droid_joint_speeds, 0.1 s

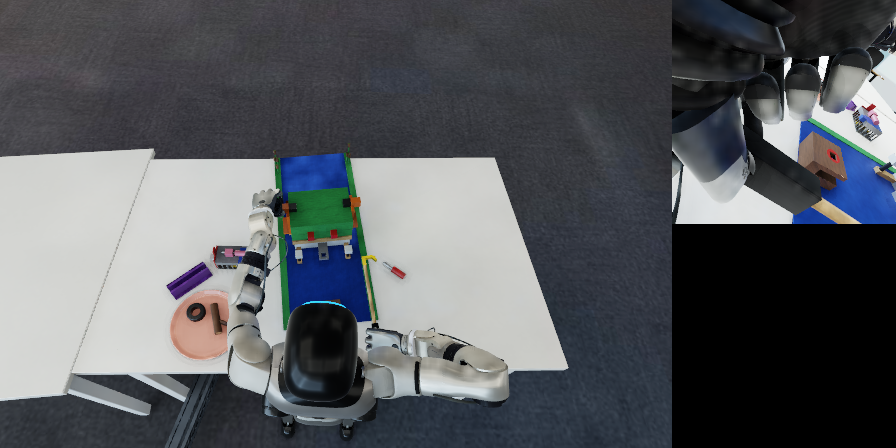R joints -40 -112 97 -45 -93 0 -38, 114 -139 93, 42 1 -91, 15 -99 6, 17, tips -10 -83 123, -12 -112 123, -1 -83 78, 13 -85 73, 29 -88 66. L joints -55 24 -21 40 44 28 -33, 468 137 140, 27 -53 -80, 95 27 14, 18, tips 22 76 132, 19 105 130, 19 80 82, 32 83 74, 44 86 63. Camera -161 -29 1119, 51 1 -86, 5 -100 2

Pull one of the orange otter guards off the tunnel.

[-0.14, -0.08, -0.03, 0.73, 0.87, 0.10, -0.19, 1.00, 0.000, 0.000, 0.000, 0.000, 0.000, 0.000, 0.000, 0.000, 0.000, 0.000, 0.000, 0.000, 0.000, 0.000, 0.000, 0.00, 0.00, 0.00, 0.00, 0.00, 0.00, 0.00, 1.00, 0.000, 0.000, 0.000, 0.000, 0.000, 0.000, 0.000, 0.000, 0.000, 0.000, 0.000, 0.000, 0.000, 0.000, 0.000]
